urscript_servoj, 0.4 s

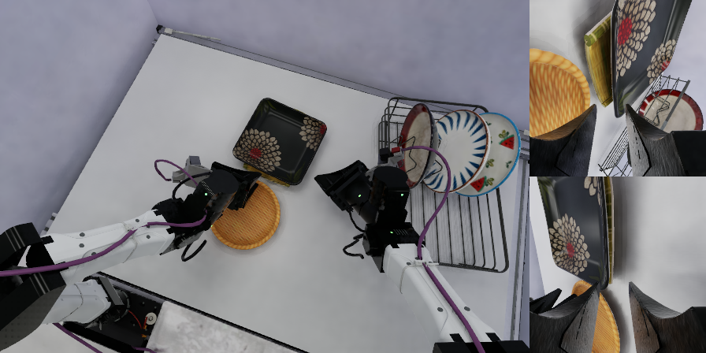R joints 21 108 60 13 -18 53, 422 -59 80, 62 56 -56, -9 -66 -75, 29. L joints -33 93 40 13 -20 -104, 371 104 71, 79 -10 -61, 60 -10 79, 30. Camera 155 -5 774, 31 11 -94, 33 -94 0
servoj([0.3682, 1.8892, 1.0435, 0.2186, -0.3105, 0.9194]) # right
rq_move(176) # right
servoj([-0.5728, 1.6168, 0.6942, 0.2238, -0.3428, -1.8138]) # left
rq_move(173) # left

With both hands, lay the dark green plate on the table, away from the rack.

servoj([0.3756, 1.9393, 1.0346, 0.2779, -0.3798, 0.9272]) # right
rq_move(175) # right
